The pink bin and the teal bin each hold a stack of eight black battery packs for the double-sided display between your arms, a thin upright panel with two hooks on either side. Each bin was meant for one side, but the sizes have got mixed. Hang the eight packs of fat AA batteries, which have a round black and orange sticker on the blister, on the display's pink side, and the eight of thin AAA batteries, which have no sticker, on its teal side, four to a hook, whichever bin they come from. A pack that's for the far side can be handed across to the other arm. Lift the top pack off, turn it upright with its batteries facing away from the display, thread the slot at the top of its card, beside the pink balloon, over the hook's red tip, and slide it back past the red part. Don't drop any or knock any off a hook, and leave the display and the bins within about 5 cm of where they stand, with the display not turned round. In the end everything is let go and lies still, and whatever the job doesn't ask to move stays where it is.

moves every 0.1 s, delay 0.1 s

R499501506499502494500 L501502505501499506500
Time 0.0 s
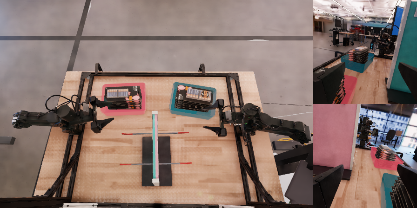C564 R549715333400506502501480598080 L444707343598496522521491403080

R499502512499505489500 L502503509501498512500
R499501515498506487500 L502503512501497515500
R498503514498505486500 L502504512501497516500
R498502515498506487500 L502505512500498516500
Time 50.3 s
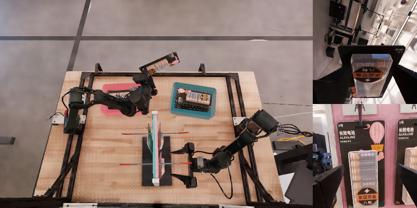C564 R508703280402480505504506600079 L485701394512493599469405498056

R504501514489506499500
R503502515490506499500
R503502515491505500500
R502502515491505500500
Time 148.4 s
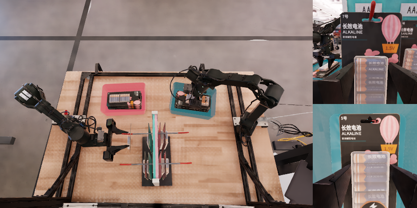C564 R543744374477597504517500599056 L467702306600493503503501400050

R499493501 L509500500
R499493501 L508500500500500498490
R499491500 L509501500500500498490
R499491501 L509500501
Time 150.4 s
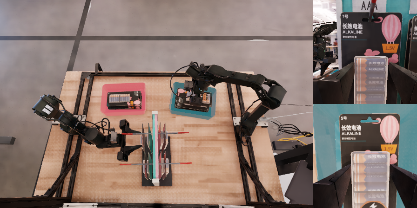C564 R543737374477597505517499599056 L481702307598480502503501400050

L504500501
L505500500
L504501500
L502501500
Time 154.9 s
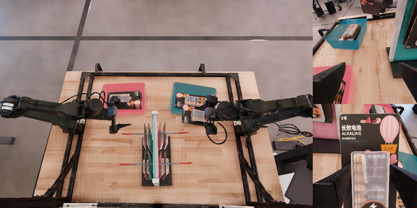C564 R542716337425562522507475596056 L463720341588547511504516401079

R499494489500497507490 L495507513500498509500
R500494489500497507490 L495506512500499509500
R501494489499498508490 L496506513499499508500
R500495488499497508490 L496506513499499508500
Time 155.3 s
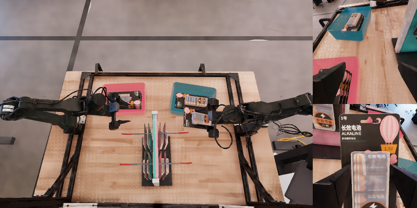C564 R542714333419555519506475597056 L461722345582556513505516401079

R500494489499497508490 L495507513499498509500
R500494489500497508490 L495507512499499509500
R500493489500497508490 L495506513499499509500
R500494489499497508490 L495506513499499508500
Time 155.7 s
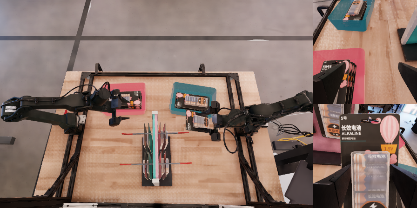C564 R541711327412545515504476597056 L459725351574566514504515401079

R500494488498497508490 L495506512499499508500
R500494488499497508490 L495506513499499508500
R500494488499497507490 L495506513498499509500
R500494489498498507490 L495507513498499509500
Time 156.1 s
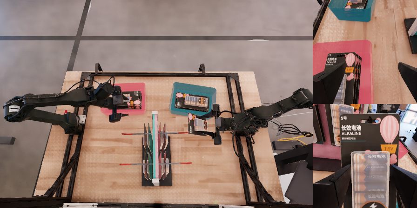C564 R541709323407535510503478598056 L457727356565575514504515401079

R500494489498498508490 L495507512498500509500
R500493489498497508490 L495506512498500508500
R500493489498497508490 L495506512498500508500
R500494489497497507490 L495506513498499508500
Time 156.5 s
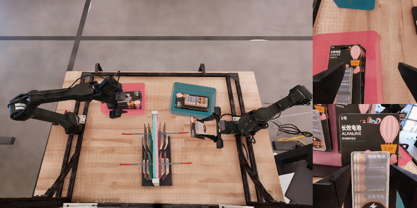C564 R541707318403525506501481598056 L455730361556582512503512401079

R499494489497498507490 L495506513498500508500
R499493488497498507490 L495506513498500508500
R499494489497498507490 L495506512498500508500
R499494490497498507490 L496506511498500507500
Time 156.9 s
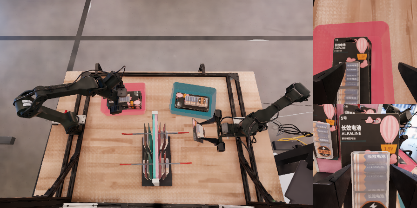C564 R541705314401517503500484599056 L453732366547587510502511401079

R499496493498499505490 L497503508498500505500
R499496494497499504490 L497503507498500505500
R499497494497499504490 L497504507498500505500
R499496493497499504490 L497504508499500505500
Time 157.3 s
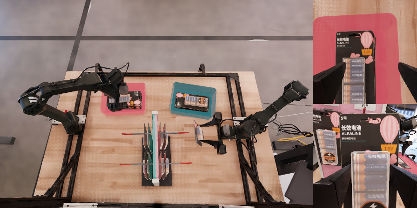C564 R540703310400509500499488599056 L452734370539592507501507400079

R499497496498500502490 L498502505
R499498496498500502490 L498502505499500502500
R498497496497500503490 L498503506498500503500
R498497495496500503490 L497503507499500504500
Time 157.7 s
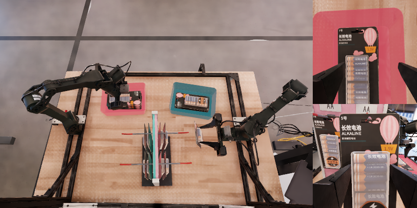C564 R540702308400505499499491600056 L451735372535594506501506400079

R498497496496500503490 L498502505499500503500
R498498497498500502490 L498502504
R498498498498500502490 L498502504499500502500
R498498498 L498503504499500503500
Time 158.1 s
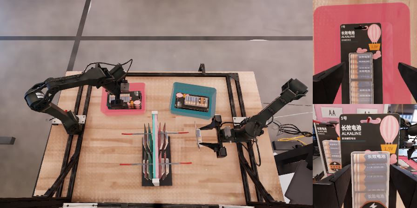C564 R539701307400501499499495600056 L450736374532595505501505400079

R497498498498500501490 L498502504499500503500
R497498498 L498502505499500503500
R497498498498500501490 L498502505
R497498498 L498502504499500503500
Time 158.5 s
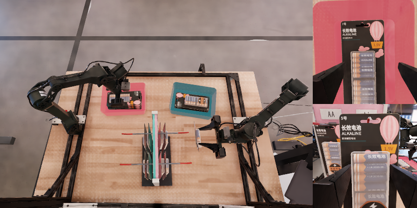C564 R538700307400500500500497600056 L449737375528596503500503400079

R497499499 L498502504499500503500
R497499500 L499502504
R496499500 L498502504499500502500
R496499499 L498502504499500503500
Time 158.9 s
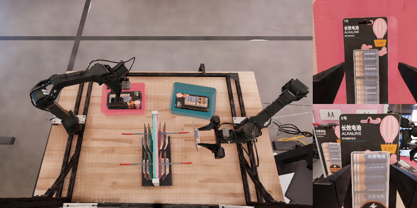C564 R537700306400500500500498600056 L449737377525597502500502400079

R497499499 L498502504
R498499500 L499501502
hold
hold
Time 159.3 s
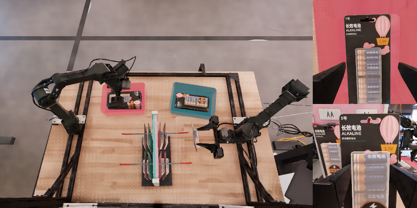C564 R536700306400500500500498600056 L448738378523597501500501400079

hold
hold
R498498499 L501505501499499501500
R496497499 L502510501499498501500
R494498499 L502512501499497501500
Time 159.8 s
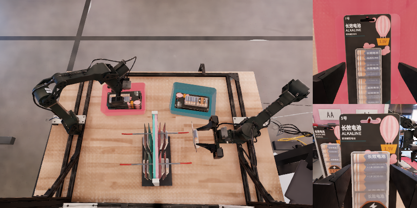C564 R535700306400500500500498600056 L449739378522597501500501400079

R494498499 L501512500499497501500
R494499500 L501512500
R495500500 L502512499
R495501500 L501510500
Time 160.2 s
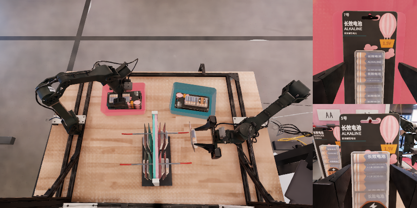C564 R533700306400500500500498600056 L449744378521598500503500400079

R494501500 L501508500
R494502500 L500505500
R495501499 L500503499
R495501500 L499502500500500501460
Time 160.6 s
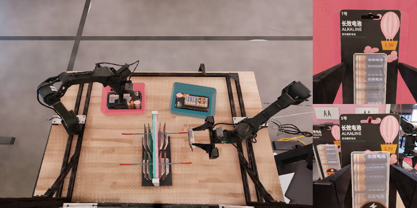C564 R531700306400500500500498600056 L450746378521598501503500400079

R494502500 L499501500500500501460
R493501500 L499501500500500500460
R493502500 L500500500500500500460
R490502499499500503490 L499501499500500501460
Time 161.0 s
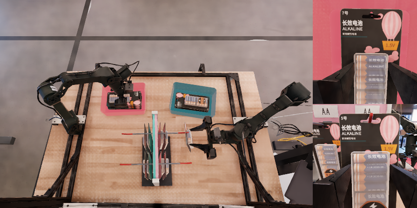C564 R528701306400500500500498600056 L450746378521598501503500400050

R487501500499500505490 L500500500500500500460
R486500500500500506490 L500499500
R487501500500500505490 L500498500
R492500500 L501498500
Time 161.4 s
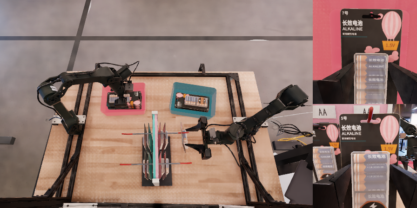C564 R524702306400495500500499600056 L450746378521598501503500400050

R492500500500500503490 L500495500
R490501499500500503490 L501492501
R492500500500500503490 L501493501
R492500500500500503490 L501493501
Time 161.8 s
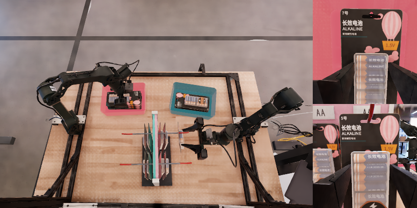C564 R520702306401489500500499600056 L450745378520598500503500400050

R491500500500500503490 L500493500
R492499500500500503490 L500492500
R495500500 L500493500
R495500500500500502490 L501494501
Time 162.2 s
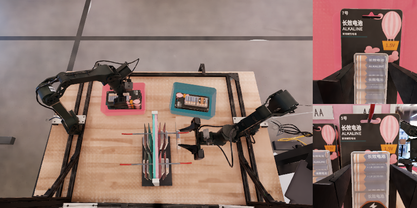C564 R516702306401486500500499600056 L450742378520598500503500400050

R494500500 L501494501
R494500500500500503490 L501494500
R495500500 L500494500
R495499499 L500494500
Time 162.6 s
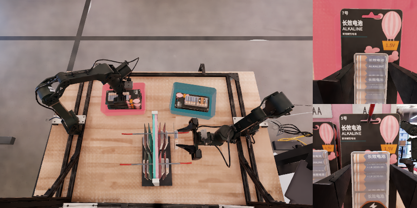C564 R514702306401483500500499600056 L450740378520598500503500400050

R497500500500500501490 L500496501
R497500500 L501498501
R496501500500500502490
R495500500
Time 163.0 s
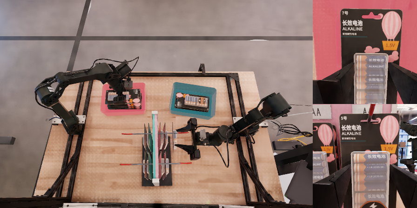C564 R513702306402482500500499600056 L450739378520598500503500400050

R495500500
R495499500500500502490
R496500500
R496500500
